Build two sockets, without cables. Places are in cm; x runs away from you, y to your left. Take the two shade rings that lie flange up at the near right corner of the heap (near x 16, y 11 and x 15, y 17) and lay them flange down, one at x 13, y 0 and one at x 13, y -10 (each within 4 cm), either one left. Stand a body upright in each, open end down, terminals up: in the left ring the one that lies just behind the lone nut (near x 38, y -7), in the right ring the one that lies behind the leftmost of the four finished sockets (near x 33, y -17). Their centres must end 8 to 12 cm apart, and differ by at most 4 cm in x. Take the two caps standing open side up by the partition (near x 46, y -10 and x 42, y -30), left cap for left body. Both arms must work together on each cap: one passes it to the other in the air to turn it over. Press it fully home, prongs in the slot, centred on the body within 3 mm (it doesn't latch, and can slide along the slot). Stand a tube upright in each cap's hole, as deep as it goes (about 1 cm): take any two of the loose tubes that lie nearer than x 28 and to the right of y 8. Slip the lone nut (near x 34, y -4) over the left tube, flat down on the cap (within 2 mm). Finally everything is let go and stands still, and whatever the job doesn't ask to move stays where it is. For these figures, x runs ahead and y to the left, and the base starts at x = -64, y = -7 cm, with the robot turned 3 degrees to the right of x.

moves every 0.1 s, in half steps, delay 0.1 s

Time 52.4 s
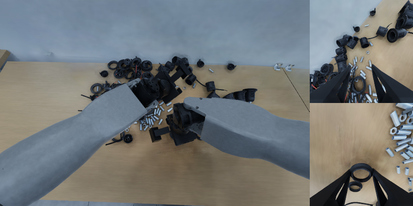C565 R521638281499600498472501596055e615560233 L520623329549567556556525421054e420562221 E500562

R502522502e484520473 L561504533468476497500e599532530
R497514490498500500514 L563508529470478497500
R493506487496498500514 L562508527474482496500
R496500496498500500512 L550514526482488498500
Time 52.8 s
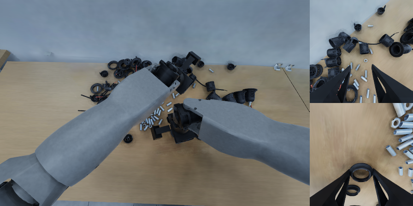C565 R522642283500600500473500596061e613563230 L531625335541579546570505429054e439569228 E500562

Re490512479 L538518525490494499500
R498492500e492514477 L526518518e522492528
R496488494 L513514515e508490525
R505478490497498506500 L505506510
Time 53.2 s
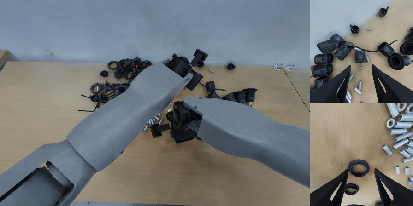C565 R522641285500600501474499597067e611565228 L538628339539582542573500432054e449570232 E500562

R514462501497500510500 L499500508
R533462507496500518500e539502459 L500498504
R543474508496500520500e540506450
R542488498494502519500 Le487488513
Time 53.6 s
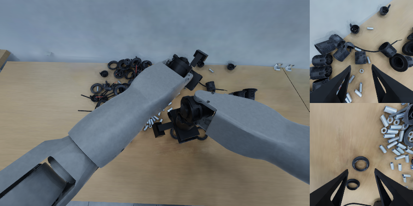C565 R522633285489599499472498596067e616565224 L538630340539582542573500432054e449569234 E500562

R527502482493500509500 Le483486515
R519498492495500508500 L498494504
R514488503497500512500 L495494506
R519484506499500510500
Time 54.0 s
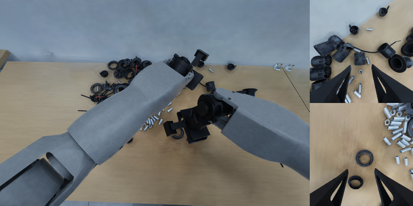C565 R527634283480598493473501596067e621565218 L539630340540582542573500432054e448568236 E500562

R524492504499500508500 L502502496
R520494502497500508500 Le485486513
R516496497497500506500 Le483486515
R516494499498500504500 L494494504
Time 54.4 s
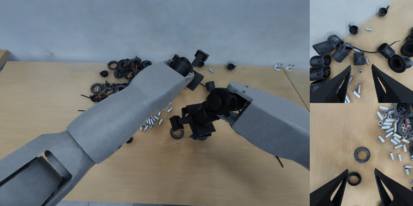C565 R530631285474596493473500596067e624565216 L540630340540582542573499432054e447567237 E500562

R514494501499500506500 L495494508
R512496503
R510498501 L504502496
R506500501 L504502496
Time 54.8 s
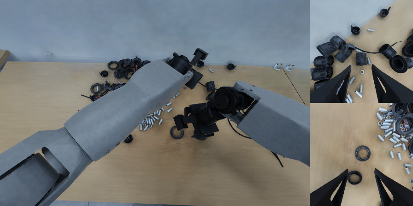C565 R532630285470595492473500596067e625564215 L539629341539582542573500432054e446566238 E500562

R504498502 L500500498
R504498500
hold
hold
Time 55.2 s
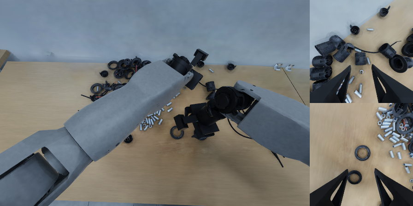C565 R532630285470595492473500596067e626564215 L539630340539582542573500432054e446566238 E500562

hold
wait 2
L502506502500496500500
L504516504500492500500
L508526503500492498500
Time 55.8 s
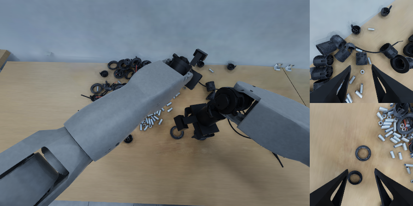C565 R532630284470595492473500596067e626564214 L538630342538582543574501433054e446566238 E500562

L518524502
L516524499498498498500e515496511
L512520501e509494513
L506508503
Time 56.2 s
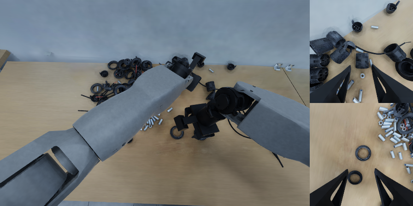C565 R532630284470595492473500596067e626564214 L539635342537582544577500436054e449567238 E500562

L503498514
L505502512
L509508507
L510510505
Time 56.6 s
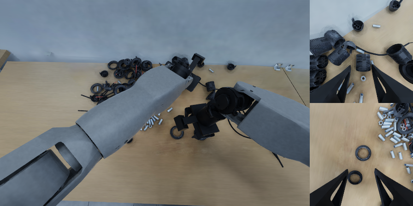C565 R532631284470595492473500596067e626564214 L539638343537582544577500436054e450567240 E500562

L510506501
L508502499e497490512
L506498499e495490512
L502494504
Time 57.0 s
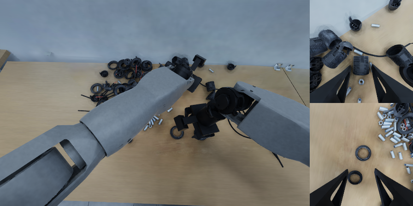C565 R532631284470595492473500596067e626564214 L542640343538582544576499435054e451566241 E500562

L497492508
L496494504
hold
hold
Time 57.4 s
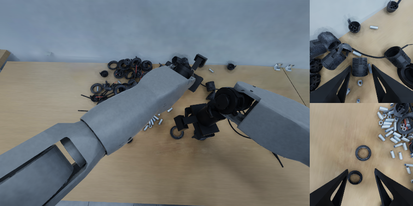C565 R532631284470595492473500596067e626564214 L542639343538581544576499436054e451566242 E500562

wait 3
L498498502
L496498502
L494498503
L490498503
L492498503
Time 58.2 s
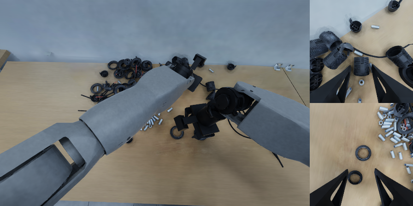C565 R532631284470595492473500596067e626564214 L541639344538582544577499436054e451566242 E500562

L496498502
L502498500500500500471
L504498500500500500471
L504498500500500500484e497492506
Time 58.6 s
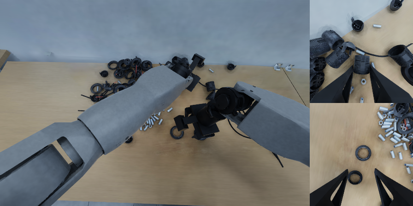C565 R532631284470595492473500596067e626564214 L540639344537582544577500436039e450565242 E500562

L504498500500500498488e495492506
L500496500500500498488
L496498502500498500488
R502494504498500504487 L496490500
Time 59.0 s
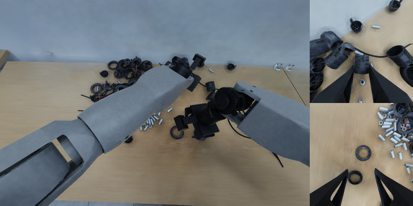C565 R532631284470595492473500596067e626564214 L541639344538581544576500436037e450565243 E500562

R505490508497500510487 L502480498
R513482515494502523492 L501462492500502498490
R519478516491502531500 L499448490502504496490
R528480518491504535500 L493450468507512489490
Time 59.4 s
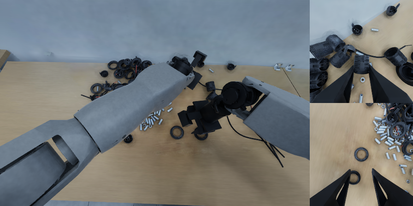C565 R532626286459590489472499596054e627564213 L541634344538581545576500435037e447564242 E500562

R527480516489504535500 L488460449511520483490
R523480514489502535500 L478476432510526481490e403476472
R521478516489502535500 L473484424511528483490e407474470
R515488509494502523500 L476490454509516491490
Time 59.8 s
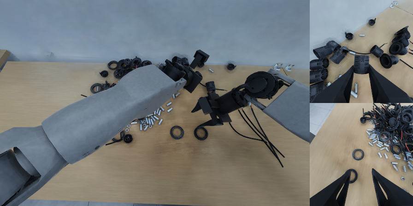C565 R536621291437576484474499597054e630564210 L540625334555572543565494425037e434562239 E500562

R515488511494502523500 L480484458511516489490
R515480513491500531500 L491476443512524481490
R511484509492502523500 L496478452509520485490
R515486517494504521500 L480490454507516489490
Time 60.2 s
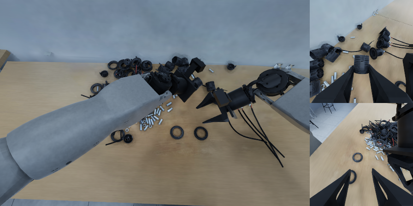C565 R540618293424562481475499597054e630564208 L539620325569561539553494416037e422559234 E500562

R513474517493502531500 L483484441511522485490
R505482510494500525500 L490488449509518487490
R511488515494502523500 L484492449507518489490
R511478517493502531500 L487482443511522485490
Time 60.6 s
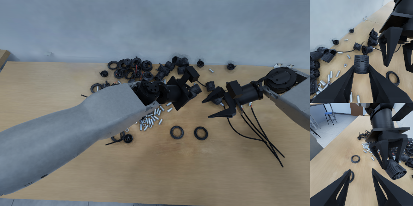C565 R544614297414547480477499597054e629565209 L535618316578552533542495409037e414555230 E500562

R503482514494502525500 L492482455509516487490e474490474
R507486513494502521500 L486490457507514489490e478492476
R509482511494500523500 L490492455505516490490
R503482514494502523500 L490490459507514489490
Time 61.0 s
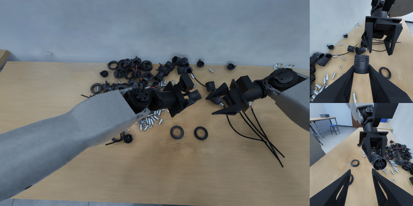C565 R546610299407531478477499597054e626566210 L534614307587542527530497405037e410554226 E500562

R503488512495502514500 L492492473505510494490
R497486510495502516500 L496494476503508494490
R493482511496500520500e494496519 L498494478503508494490
R493486511497500516500e502492518 L498496482502506496490
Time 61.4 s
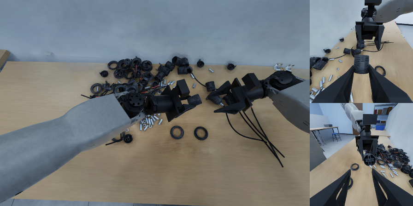C565 R547608300404518478478500598054e623567211 L533612303591536522524500403037e407552224 E500562

R493492507 L499502488
R492496505 L499500492
R486496501 L501500494
R484498501 L501500494
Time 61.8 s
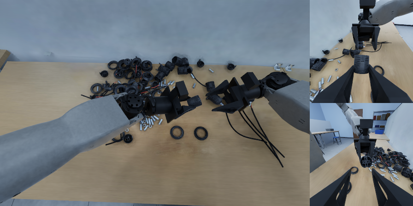C565 R545608301403513478477500597054e623566213 L533612302591535521522500403037e406552224 E500562

R488498501e511490507 L501500494
R488498499e513490509 L502500496
R494494503
R505492510
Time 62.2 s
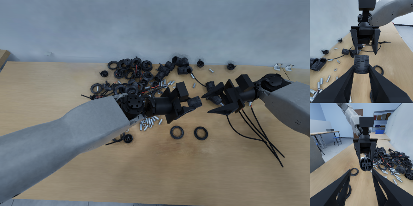C565 R542609299404513477477501597054e624566214 L533612301591535520522500402037e406552224 E500562

R505492508
R500494504
R500496502
hold
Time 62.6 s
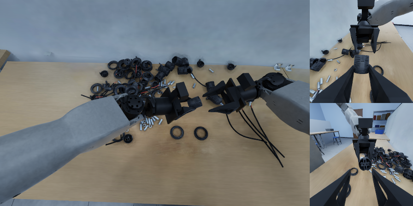C565 R543608300403513477477500597054e624565214 L533612301591535520522500402037e406552224 E500562

hold
R494496504501502506500
R489494507501504510500
R474494506501504510500
R460496503499504510500
R460498497499502506500
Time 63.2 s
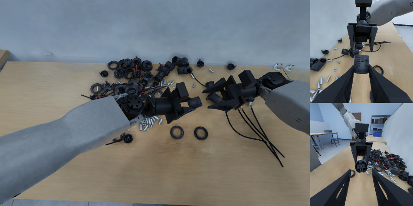C565 R541606303402508481480497598054e622566215 L533612301591535520522500402037e406552224 E500562

R465502491e494500503
R479502492e502496504
R494500497
R504494506
